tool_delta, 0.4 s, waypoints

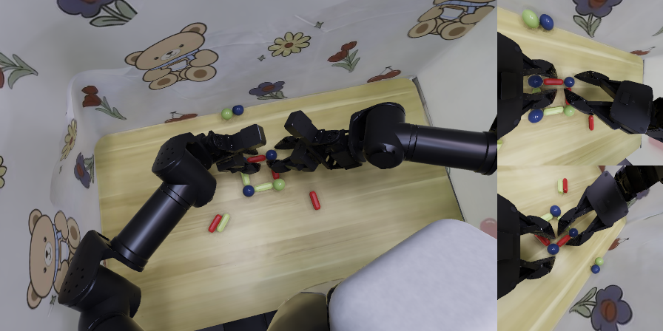R 73 920 237, -57 81 17, 46 14 87, 47. L 25 928 226, 53 84 11, 21 -1 -98, 29. Camera 956, 0 98 22, 100 0 0

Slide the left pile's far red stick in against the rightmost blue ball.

R512511442495504506509 L506501434504502497509
